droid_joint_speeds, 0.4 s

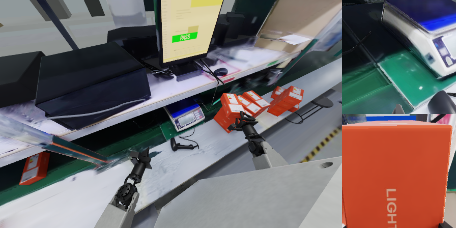R joints 49 -2 -37 131 62 -2 1, 281 -538 289, 89 -46 -4, 3 -3 100, 51. L joints -19 45 -28 -129 37 12 -5, 391 60 219, 72 -65 -27, -62 -76 17, 0. Torso joints -217. Base. Head -29 54. Camera 181 23 791, 52 -29 -81, -49 -87 0

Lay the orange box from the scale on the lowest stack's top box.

[-0.09, -0.01, -0.29, -0.18, -0.16, 0.34, 0.03, 0.55, 0.00, 0.00, 0.00, 0.00, 0.00, 0.00, 0.00, 1.00, 0.000, 0.000, 0.000, 0.000, 0.00, 0.00]
